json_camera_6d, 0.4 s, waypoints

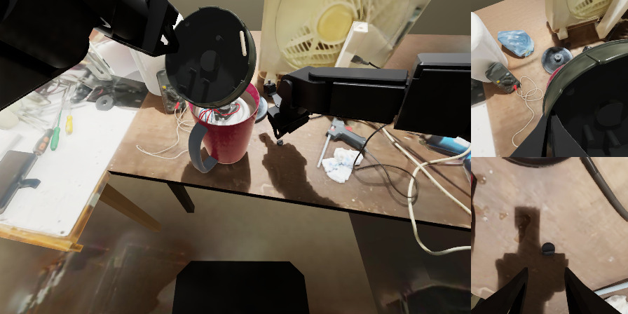R 136 -70 596, -1 51 86, 87 -42 26, 39. L -107 -190 356, 32 -8 94, 87 43 -25, 3. Base. Camera 534, 0 -51 -86
{"right": {"position": [0.136, -0.070, 0.596], "rotation": [-0.498, -0.745, 0.443, 0.867, -0.424, 0.262], "gripper": 0.039}, "left": {"position": [-0.107, -0.190, 0.356], "rotation": [0.387, -0.898, -0.211, 0.865, 0.433, -0.254], "gripper": 0.003}, "base": [0.000, 0.000, 0.000]}

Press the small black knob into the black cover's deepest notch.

{"right": {"position": [0.136, -0.072, 0.598], "rotation": [-0.497, -0.750, 0.436, 0.868, -0.424, 0.259], "gripper": 0.040}, "left": {"position": [-0.107, -0.190, 0.355], "rotation": [0.387, -0.897, -0.213, 0.864, 0.433, -0.255], "gripper": 0.000}, "base": [0.000, 0.000, 0.000]}
